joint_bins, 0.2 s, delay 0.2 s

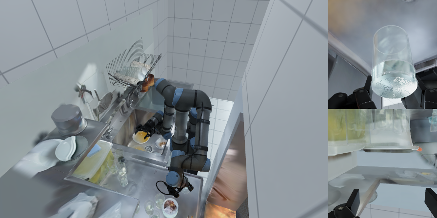R joints -51 -130 -131 81 117 179, 452 164 577, 41 91 0, -91 41 0, 88. L joints -2 -81 -130 -83 108 34, 59 442 484, -32 -38 -87, 76 -65 1, 55. Camera 145 985 1604, 10 -75 -66, -99 -13 0

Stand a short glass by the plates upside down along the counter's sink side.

128 128 128 128 128 128 254 128 127 126 131 128 128 45
